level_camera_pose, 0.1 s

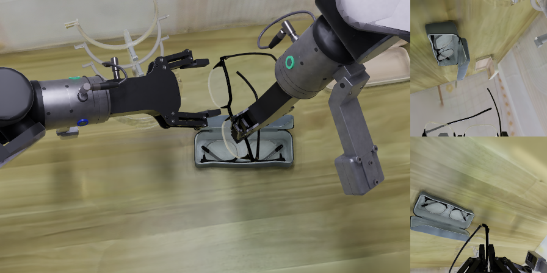R 48 653 283, -39 92 -5, -77 -36 -53, 5. L -2 639 342, 88 37 31, -20 -29 93, 62. Camera 850, 0 92 39, 100 0 0
R512663321461592495423464447005 L499660336588537531480471593062

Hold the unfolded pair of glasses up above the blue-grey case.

R512663321461592495423464447000 L503662336588537531480471594061
